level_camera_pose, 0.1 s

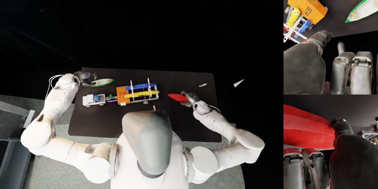R 329 1109 360, -32 93 19, -22 12 -97, 54, tips -49 -67 196, -46 -134 200, -20 -80 98, 0 -81 92, 18 -88 81. L -327 938 437, 35 94 1, -8 2 100, 23, tips -41 80 190, -39 115 195, -16 79 100, 3 80 94, 21 85 83. Camera 1156, 0 94 34, 100 0 0
R582777340468593519478512403054t500500500i500500500m500500500r500500500l500500500 L418734359535594501492502600023t500500500i500500500m500500500r500500500l500500500

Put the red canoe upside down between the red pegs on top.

R582777340468593519478512403041 L418734359535594501492502600026t500501500i500499500
